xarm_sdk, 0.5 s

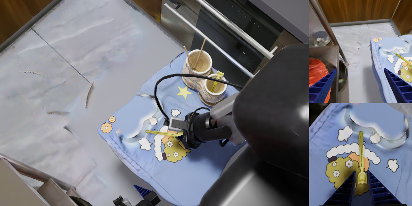R 262 -64 38, 43 32 -85, 59 -81 0, 27. L 232 223 206, 80 -11 -60, -12 -99 1, 103. Camera 126 197 1347, 20 -21 -96, -73 -69 0
right.set_servo_cartesian([262.0, -64.4, 37.8, -179.7, -32.3, 35.8])
right.set_gripper_position(222)
left.set_servo_cartesian([232.3, 223.3, 205.5, 178.7, -53.4, -6.1])
left.set_gripper_position(850)

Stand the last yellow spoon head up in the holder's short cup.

right.set_servo_cartesian([275.2, -57.9, 13.3, -180.1, -32.1, 37.3])
right.set_gripper_position(0)
